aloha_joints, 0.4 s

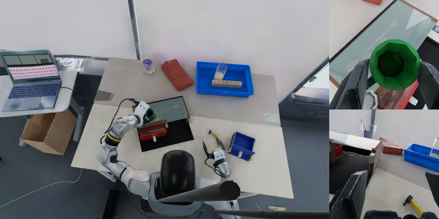R joints 22 -36 -3 -16 25 -20 18, 261 -183 111, 92 40 4, 38 -90 18, 64. L joints -58 69 -14 -8 -85 73 0, 352 140 201, 65 -44 -62, -56 -83 1, 50. Camera -101 41 1093, 48 2 -88, 7 -100 1
[-1.014, 1.200, -0.252, -0.135, -1.484, 1.283, -0.007, 0.61, 0.386, -0.621, -0.046, -0.284, 0.436, -0.355, 0.316, 0.78]

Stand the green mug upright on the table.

[-1.074, 1.310, -0.298, 0.086, -1.371, 1.347, -0.141, 0.48, 0.593, -0.724, -0.180, -0.277, 0.664, -0.295, 0.416, 0.79]
